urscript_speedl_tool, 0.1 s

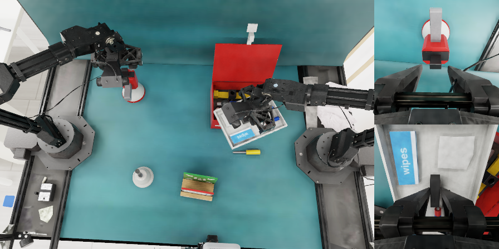R 213 853 335, -3 100 -1, -39 0 92, 16. L -217 792 490, -2 99 12, -100 -1 -6, 40. Camera 988, 0 94 34, 100 0 0

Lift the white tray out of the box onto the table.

speedl(in_tool([0.117, -0.224, 0.003, 0.04, 0.03, -1.28]), a=5) # right
rq_move(255) # right
speedl(in_tool([0.000, 0.000, 0.000, 0.00, 0.00, 0.00]), a=5) # left
rq_move(94) # left
